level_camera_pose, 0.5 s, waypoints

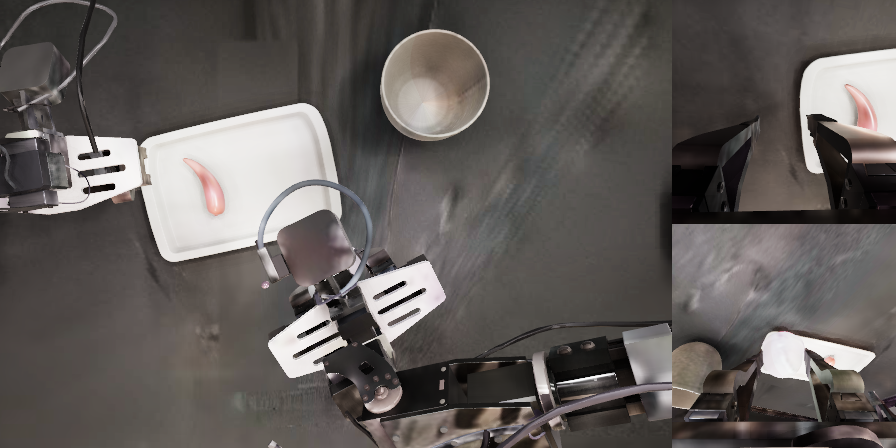R 4 629 -33, -18 89 42, -88 4 -47, 43. L -232 671 52, 10 99 3, 99 -11 13, 38. Camera 719, 0 100 2, 100 0 0
R501657242482589542412504453043 L442668263510599503599489513038

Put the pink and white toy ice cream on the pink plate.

R488655267480588542410501457000 L442668263511599502598489514038
